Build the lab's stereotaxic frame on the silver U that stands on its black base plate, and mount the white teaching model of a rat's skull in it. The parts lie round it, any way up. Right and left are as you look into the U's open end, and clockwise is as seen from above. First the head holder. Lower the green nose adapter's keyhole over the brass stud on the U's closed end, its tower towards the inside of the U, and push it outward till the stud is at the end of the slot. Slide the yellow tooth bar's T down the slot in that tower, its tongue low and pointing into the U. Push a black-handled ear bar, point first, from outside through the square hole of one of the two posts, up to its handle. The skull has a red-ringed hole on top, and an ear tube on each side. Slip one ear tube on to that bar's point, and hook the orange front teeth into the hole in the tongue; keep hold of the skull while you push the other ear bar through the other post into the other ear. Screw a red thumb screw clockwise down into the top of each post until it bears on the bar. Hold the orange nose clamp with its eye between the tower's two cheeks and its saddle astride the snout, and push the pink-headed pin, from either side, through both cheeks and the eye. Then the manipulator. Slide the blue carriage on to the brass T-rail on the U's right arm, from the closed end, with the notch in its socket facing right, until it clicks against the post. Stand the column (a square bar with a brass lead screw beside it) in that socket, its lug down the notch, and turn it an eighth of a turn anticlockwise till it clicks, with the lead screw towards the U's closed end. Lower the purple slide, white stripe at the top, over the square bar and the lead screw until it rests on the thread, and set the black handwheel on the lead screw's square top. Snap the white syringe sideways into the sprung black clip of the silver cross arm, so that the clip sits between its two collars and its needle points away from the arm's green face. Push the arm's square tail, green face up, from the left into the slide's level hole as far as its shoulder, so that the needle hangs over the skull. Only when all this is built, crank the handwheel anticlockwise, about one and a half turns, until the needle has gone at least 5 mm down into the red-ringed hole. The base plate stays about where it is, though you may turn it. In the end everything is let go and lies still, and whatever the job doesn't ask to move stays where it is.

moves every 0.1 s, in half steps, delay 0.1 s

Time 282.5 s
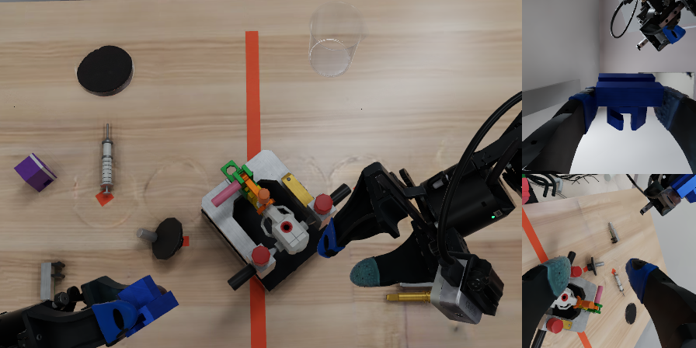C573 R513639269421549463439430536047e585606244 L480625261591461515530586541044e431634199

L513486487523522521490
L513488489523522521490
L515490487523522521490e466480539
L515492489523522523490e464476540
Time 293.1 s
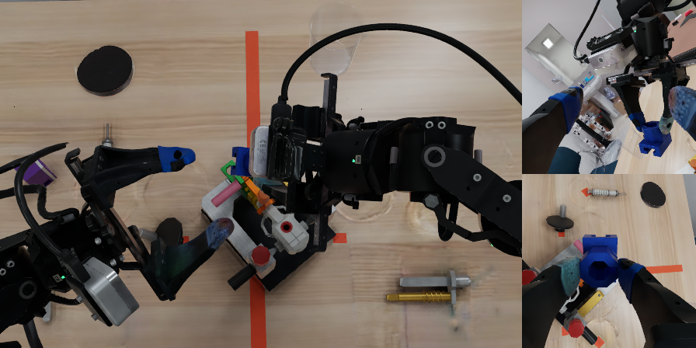C573 R496651303430568523511478597030e575611254 L491625286590478537541570442069e412613228

R491518526482530493490 L482540505464486488500e501514478
R493524524482530491490 L480542503464486488500
R495528522480528489490 L482544501464488488500
R495530520480528489490 L482546499464490488500
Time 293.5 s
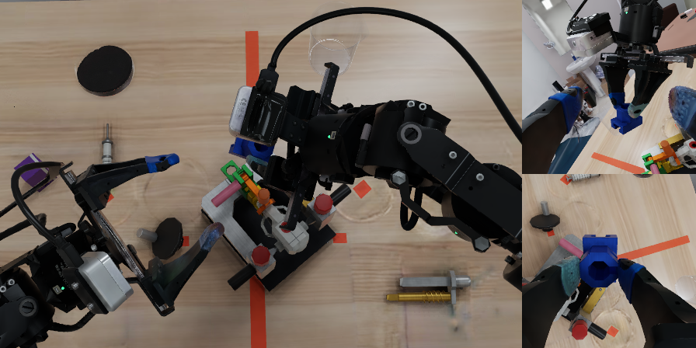C573 R496655309441575528531489594030e570614257 L488633288584482551552551431069e412615225

R499532522482530489490e461524512 L480546495464490490500
R499536520483528487490e458526510 L480550491464490490500
R499540516481528487490 L483550487464492488500
R503546512481528487490 L483552483462492488500
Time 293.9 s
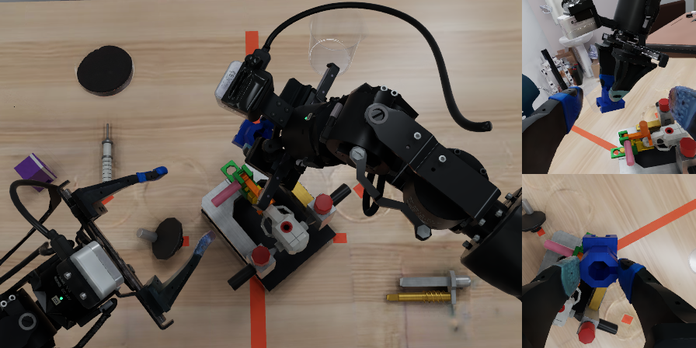C573 R497662314454584529550497587030e562618260 L484641287579489560561528426069e412616223

R505548512481528485490 L483550481462492488500
R506554508481528483490 L483552477462494490500
R506556506481526483490 L481552475464494490500
R508554504485522483490 L483548473466494490500
